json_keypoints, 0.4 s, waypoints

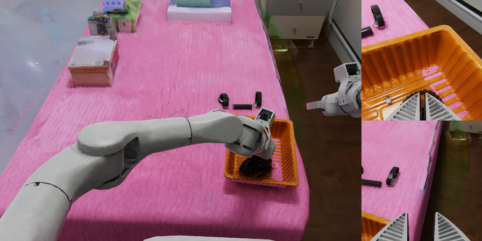R 712 -358 153, 70 12 -71, 18 -98 1, 36. L 649 -208 26, 58 -34 -74, -51 -86 0, 5. Camera -57 21 805, 72 5 -69, 5 -100 -2
{"right": {"points": [628.3, -372.2, 237.8, 707.3, -330.5, 152.9, 717.1, -385.3, 153.3]}, "left": {"points": [580.4, -166.9, 115.1, 643.1, -218.1, 25.7, 655.6, -196.9, 25.7]}}

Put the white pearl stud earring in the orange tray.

{"right": {"points": [628.5, -372.2, 237.8, 707.2, -329.4, 152.8, 717.3, -386.3, 153.2]}, "left": {"points": [581.7, -167.5, 116.1, 640.4, -225.7, 26.8, 661.0, -190.6, 26.8]}}
